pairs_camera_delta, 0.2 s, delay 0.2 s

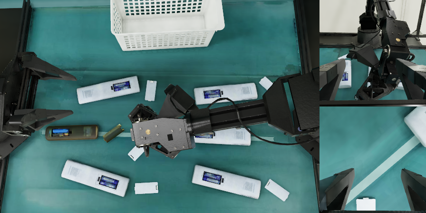R 8 64 778, 21 4 98, 72 67 -19, 49. L -175 -21 533, 100 2 -3, -3 95 -30, 56. Camera 809, 0 -26 -96

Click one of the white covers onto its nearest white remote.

R: position x=-23 y=+16 z=-6 rotation rx=-0.4 ry=-0.1 rz=+0.4 grip=-10 | L: position x=+0 y=+0 z=+0
